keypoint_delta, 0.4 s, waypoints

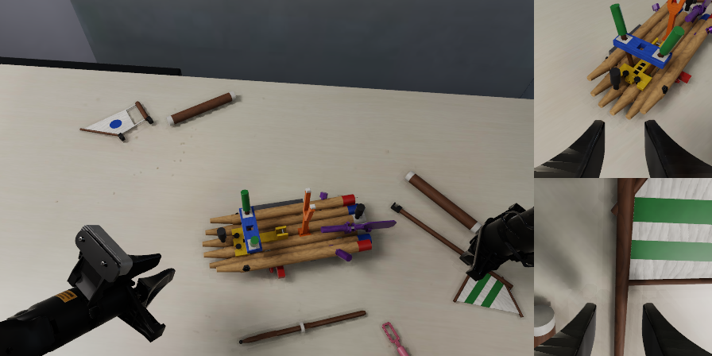R 375 704 306, -14 98 13, -68 0 -73, 31. L -158 580 225, 57 55 61, 73 0 -69, 26. Camera 734, 0 83 55, 100 0 0

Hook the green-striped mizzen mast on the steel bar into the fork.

R498515500505501502499501495 L501500500500502498493501504
